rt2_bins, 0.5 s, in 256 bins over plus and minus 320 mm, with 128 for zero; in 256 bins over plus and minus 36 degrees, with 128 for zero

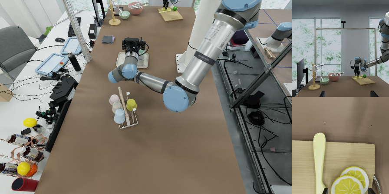R 199 -1054 44, 0 0 -100, 33 -95 0, 70. L 487 243 433, -1 -100 0, -100 1 0, 83. Camera 387 1109 1013, 2 -57 -82, -100 -4 1

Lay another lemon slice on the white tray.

0 128 128 125 128 128 128 52 128 128 128 128 128 128 17
